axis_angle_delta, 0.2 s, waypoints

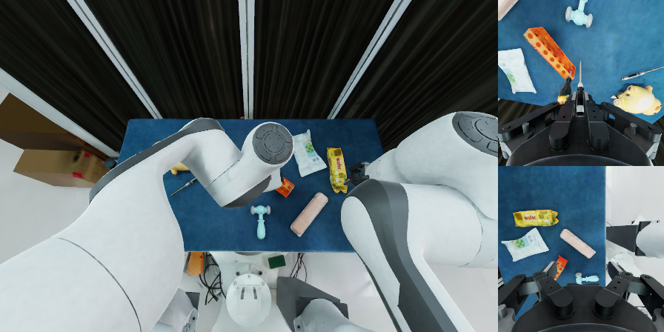R 333 -246 314, 1 0 -100, -100 1 -1, 85. L 465 11 236, 33 11 -94, -33 95 0, 11. Camera 193 5 829, 39 2 -92, 6 -100 0

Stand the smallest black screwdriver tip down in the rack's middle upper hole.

left position: 0.4 -3.1 -0.1; rotation: 0.37 -0.93 0.05 7.7; gripper: 0.0
